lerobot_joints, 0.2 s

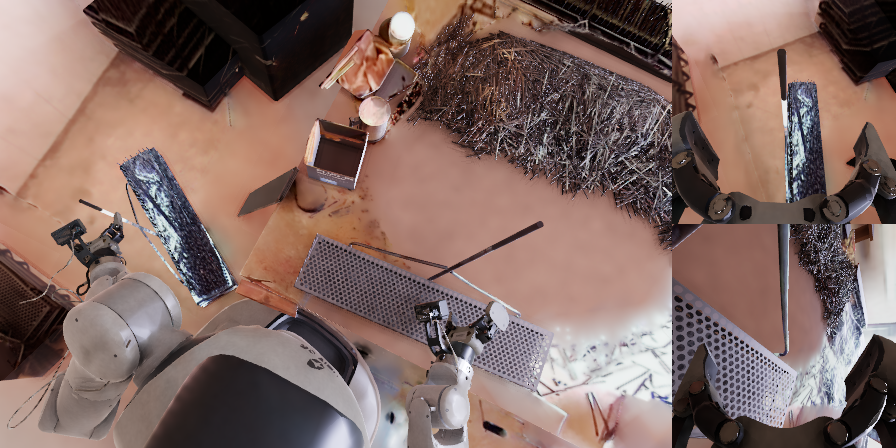R joints -108 -50 67 -125 -118 -8 40, 422 -189 191, 90 14 -42, 44 -40 80, 122. L joints -43 89 57 -78 37 12 20, -9 662 33, 29 86 -41, 95 -30 6, 126. Camera 175 5 1265, 17 15 -97, 65 -76 0
{"right_j1.pos": -108.2, "right_j2.pos": -49.8, "right_j3.pos": 67.4, "right_j4.pos": -125.1, "right_j5.pos": -118.4, "right_j6.pos": -7.5, "right_j7.pos": 39.7, "right_grip.pos": 97, "left_j1.pos": -42.7, "left_j2.pos": 88.7, "left_j3.pos": 57.0, "left_j4.pos": -78.2, "left_j5.pos": 37.1, "left_j6.pos": 11.6, "left_j7.pos": 20.4, "left_grip.pos": 99}

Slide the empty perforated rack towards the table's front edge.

{"right_j1.pos": -112.0, "right_j2.pos": -47.3, "right_j3.pos": 70.3, "right_j4.pos": -132.5, "right_j5.pos": -116.6, "right_j6.pos": -9.0, "right_j7.pos": 43.4, "right_grip.pos": 100, "left_j1.pos": -42.7, "left_j2.pos": 88.7, "left_j3.pos": 57.0, "left_j4.pos": -78.2, "left_j5.pos": 37.1, "left_j6.pos": 11.6, "left_j7.pos": 20.4, "left_grip.pos": 100}
